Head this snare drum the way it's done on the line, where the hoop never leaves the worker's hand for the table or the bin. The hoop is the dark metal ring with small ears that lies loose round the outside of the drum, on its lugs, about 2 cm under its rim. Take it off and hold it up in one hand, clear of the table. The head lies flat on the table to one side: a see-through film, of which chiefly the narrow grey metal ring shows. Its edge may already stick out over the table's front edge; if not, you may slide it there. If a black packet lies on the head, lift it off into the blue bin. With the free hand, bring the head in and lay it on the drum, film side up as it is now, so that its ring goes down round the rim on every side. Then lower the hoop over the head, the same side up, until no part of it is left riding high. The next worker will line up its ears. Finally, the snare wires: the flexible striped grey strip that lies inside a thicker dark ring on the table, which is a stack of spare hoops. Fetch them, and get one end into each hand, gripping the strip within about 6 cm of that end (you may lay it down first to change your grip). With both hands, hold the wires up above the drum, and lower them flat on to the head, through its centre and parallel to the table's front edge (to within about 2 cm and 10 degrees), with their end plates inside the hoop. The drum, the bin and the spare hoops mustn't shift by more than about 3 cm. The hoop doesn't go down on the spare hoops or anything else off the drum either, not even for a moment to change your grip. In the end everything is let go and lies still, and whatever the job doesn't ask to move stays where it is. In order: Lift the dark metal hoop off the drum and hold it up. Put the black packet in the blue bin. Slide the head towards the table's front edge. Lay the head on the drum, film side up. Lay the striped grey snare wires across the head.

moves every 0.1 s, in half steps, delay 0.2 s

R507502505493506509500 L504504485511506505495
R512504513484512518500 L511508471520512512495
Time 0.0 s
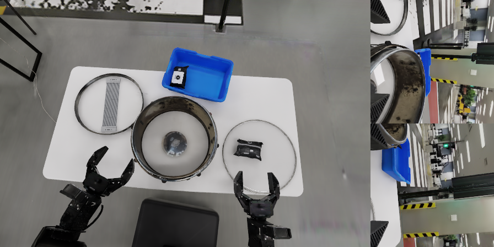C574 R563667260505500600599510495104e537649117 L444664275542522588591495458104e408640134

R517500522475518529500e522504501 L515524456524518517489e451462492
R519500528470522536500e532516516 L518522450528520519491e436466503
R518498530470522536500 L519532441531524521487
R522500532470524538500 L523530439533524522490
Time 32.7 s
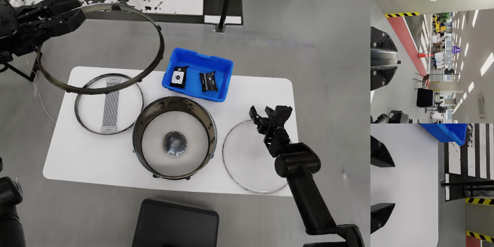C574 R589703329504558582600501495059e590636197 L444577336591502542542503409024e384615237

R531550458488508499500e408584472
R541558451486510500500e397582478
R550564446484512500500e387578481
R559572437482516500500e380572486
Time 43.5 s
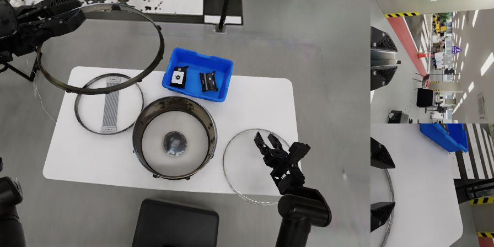C574 R588699293496555583597524489054e567660161 L444577336591502542542503409024e384615237

R514482378513514539494
R514486378513514539493
R512490376513514541500
R516498375511514539500e472458401
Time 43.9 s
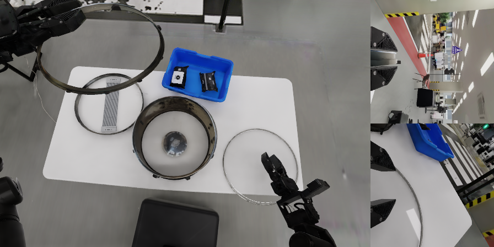C574 R588694269487544589584553486046e559658140 L444577336591502542542503409024e384615237

R514502376511514539500e482450401
R513512372509514539500
R509514372511514541500
R510512378511514541500e484450435
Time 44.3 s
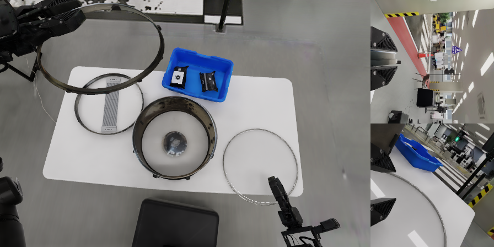C574 R589692245484530594563577487043e553651122 L444577336591502542542503409024e384615237

R512514382511514541500e499446440
R506532399509512539500
R502546415509512541500
R500566450511510539500e527504507
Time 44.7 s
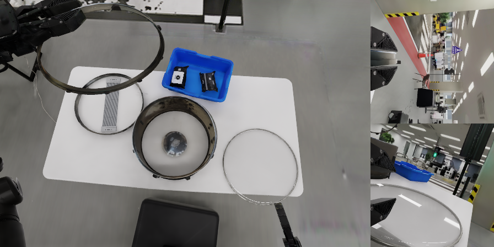C574 R591693222486515598536593491043e549643111 L444577336591502542542503409024e384615237

R503586475510510535500e541520527
R498580496507508527500
R496566502505506524500
R501542506504504516500
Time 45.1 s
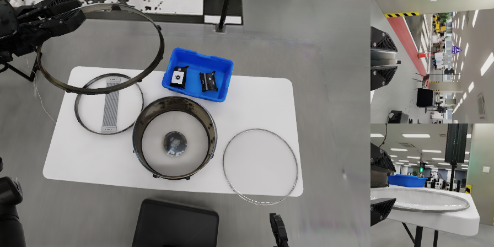C574 R591706213490504599510599497043e553644112 L444577336591502542542503409024e384615237

R502530504501502510500
R500516502e519500506
R500506500e516494498
R496504498
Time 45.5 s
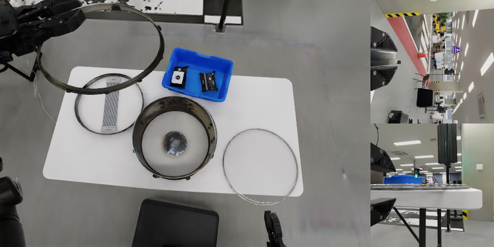C574 R591713213493500600500600500043e556648118 L444577336591502542542503409024e384615237

R498504498
hold
hold
hold
